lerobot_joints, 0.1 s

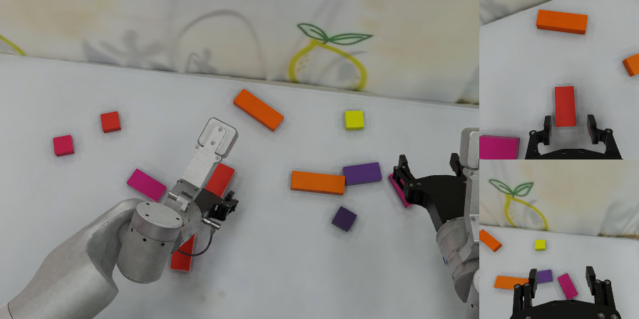R joints -7 20 0 -126 30 61 -10, 469 -218 202, 82 12 -56, 16 -99 1, 63. L joints -18 29 46 -103 -67 51 43, 443 82 48, 54 -20 -82, -34 -94 0, 48. Camera 157 5 1023, 33 4 -94, 12 -99 0
{"right_j1.pos": -7.1, "right_j2.pos": 20.3, "right_j3.pos": -0.3, "right_j4.pos": -126.4, "right_j5.pos": 29.5, "right_j6.pos": 60.9, "right_j7.pos": -10.4, "right_grip.pos": 90, "left_j1.pos": -18.5, "left_j2.pos": 29.1, "left_j3.pos": 46.2, "left_j4.pos": -103.1, "left_j5.pos": -67.5, "left_j6.pos": 51.0, "left_j7.pos": 42.6, "left_grip.pos": 68}

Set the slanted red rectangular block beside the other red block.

{"right_j1.pos": -3.2, "right_j2.pos": 25.4, "right_j3.pos": -1.1, "right_j4.pos": -120.9, "right_j5.pos": 31.7, "right_j6.pos": 64.9, "right_j7.pos": -5.0, "right_grip.pos": 68, "left_j1.pos": -20.9, "left_j2.pos": 27.8, "left_j3.pos": 48.5, "left_j4.pos": -97.2, "left_j5.pos": -64.6, "left_j6.pos": 48.5, "left_j7.pos": 38.4, "left_grip.pos": 68}
